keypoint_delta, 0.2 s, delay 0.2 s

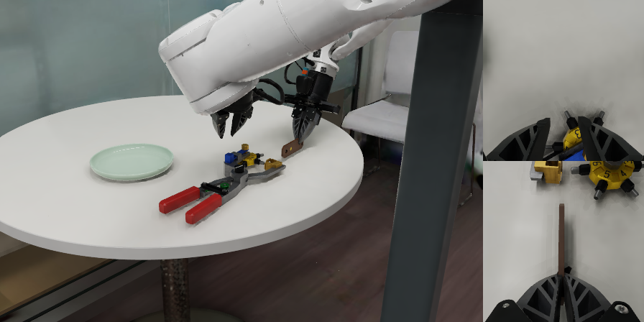R 137 434 1142, -29 87 -40, -81 0 59, 5. L -28 390 1076, -16 92 37, 86 -6 51, 26. Camera 465, 0 39 92, 100 0 0

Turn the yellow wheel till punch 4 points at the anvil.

R497497501493500503501500498 L526511531467515455502510432
